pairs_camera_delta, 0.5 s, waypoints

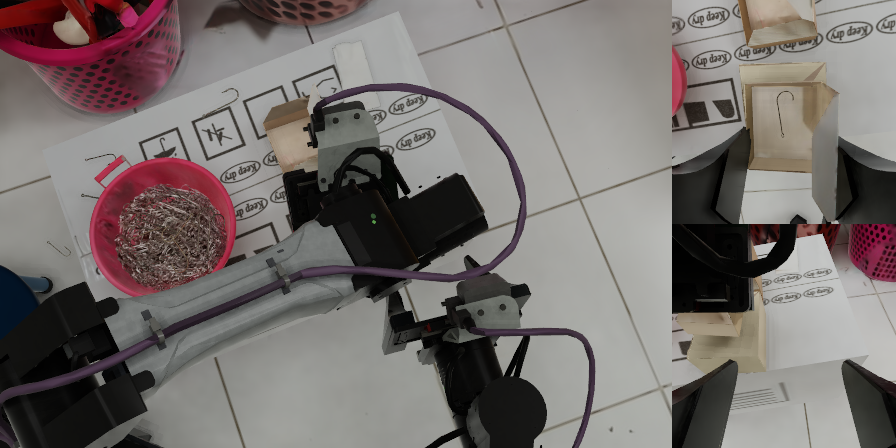R 98 53 870, -26 -89 37, 97 -23 12, 84. L 2 -4 889, -20 -38 90, 97 -22 13, 55. Camera 966, 0 -22 -98

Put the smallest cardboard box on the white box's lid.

R: position x=-1 y=+0 z=-5 rotation rx=+1.4 ry=-0.2 rz=-0.5 grip=-1 | L: position x=+0 y=+0 z=+16 rotation rx=+2.0 ry=-1.9 rz=-0.8 grip=-2
